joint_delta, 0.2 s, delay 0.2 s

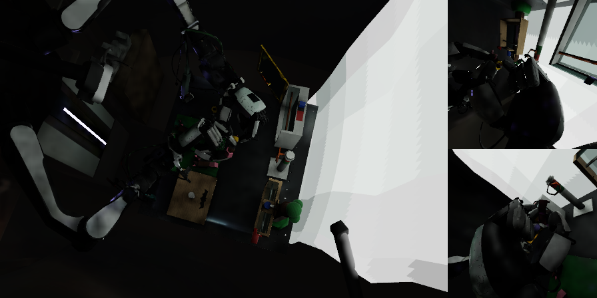R joints -42 -83 59 5 75 -148, 473 -7 179, 91 12 -39, -20 -69 -69, 23, tips 19 96 72, 20 48 77, 16 74 8, 35 72 0, 52 73 -14. L joints 33 -62 67 -10 -35 16, 482 34 169, -11 -99 -2, 99 -11 4, 19, tips 33 -91 67, 30 -44 69, 21 -72 11, 36 -69 -3, 50 -67 -14. Camera 531 -268 1162, -7 25 -97, 97 26 0

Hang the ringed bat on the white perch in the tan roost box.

R503502495494496505477 L503507506537502462493t500500500i500501500
